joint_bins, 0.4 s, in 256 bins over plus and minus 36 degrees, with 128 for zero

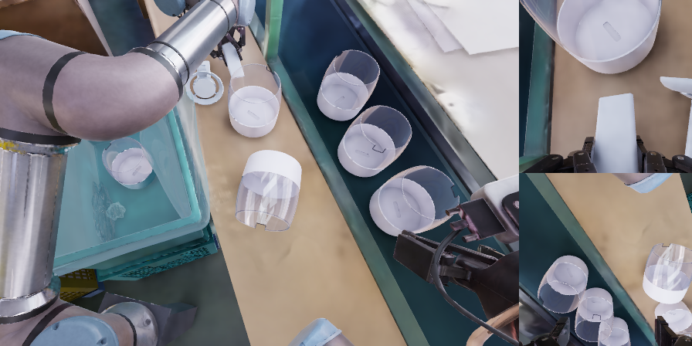R joints 60 -146 115 -84 -77 -28, 256 -193 415, 48 -1 -88, -2 100 -2, 88. L joints 84 -37 50 -101 -111 -33, 815 229 85, -6 -35 -94, -48 83 -28, 44. Camera 150 31 740, 41 3 -91, 22 -97 6

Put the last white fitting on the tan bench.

128 128 128 128 128 128 255 128 132 125 128 126 126 13
